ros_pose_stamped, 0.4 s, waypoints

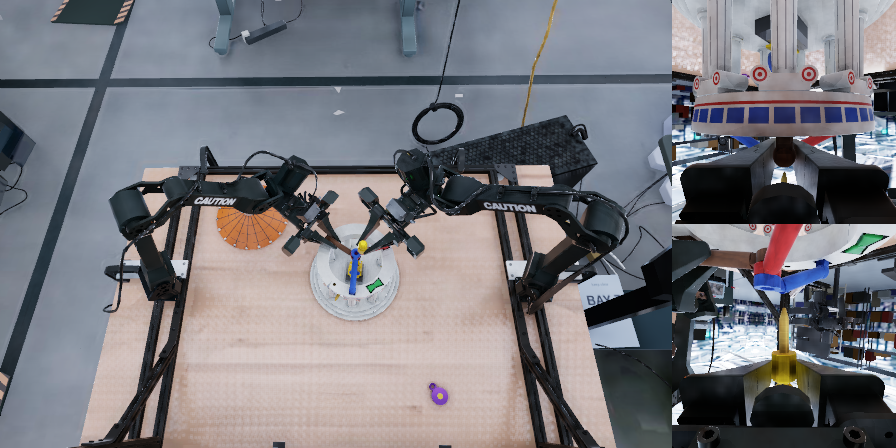R 38 -38 244, -62 75 -22, -76 -64 -6, 20. L 81 29 152, -54 -76 -36, 82 -58 1, 13. Camera -265 1 1040, 41 3 -91, 1 -100 -2
right_pose: {position: {x: 0.0383, y: -0.0380, z: 0.2438}, orientation: {x: -0.717, y: 0.313, z: 0.555, w: 0.283}}
right_gripper: {position: 0.0201}
left_pose: {position: {x: 0.0814, y: 0.0292, z: 0.1517}, orientation: {x: 0.732, y: 0.378, z: -0.502, w: 0.263}}
left_gripper: {position: 0.0125}

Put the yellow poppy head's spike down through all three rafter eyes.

right_pose: {position: {x: 0.0442, y: -0.0313, z: 0.2406}, orientation: {x: -0.706, y: 0.322, z: 0.566, w: 0.279}}
right_gripper: {position: 0.0000}
left_pose: {position: {x: 0.0816, y: 0.0294, z: 0.1518}, orientation: {x: 0.732, y: 0.377, z: -0.503, w: 0.261}}
left_gripper: {position: 0.0000}
